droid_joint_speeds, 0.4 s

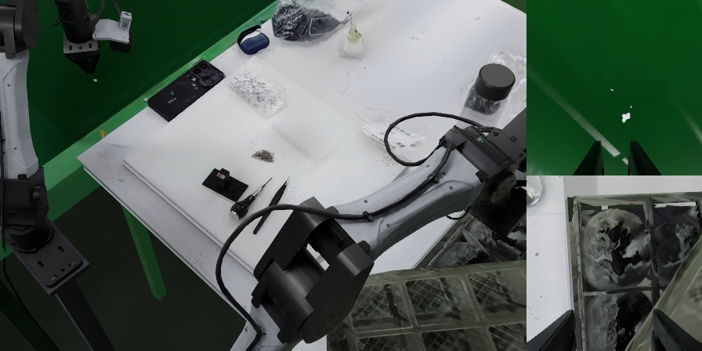R joints -8 118 110 -52 1 -8, 508 -303 162, 48 -8 -87, -2 -100 8, 50. L joints 41 124 91 -55 -1 76, 306 506 8, 0 3 -100, -56 -83 -2, 18. Camera -75 -420 960, 39 41 -82, 72 -69 0

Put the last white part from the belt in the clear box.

[0.00, 0.00, 0.00, 0.00, 0.00, 0.00, 0.49, 0.00, 0.00, 0.00, -0.01, 0.00, 0.01, 0.82]
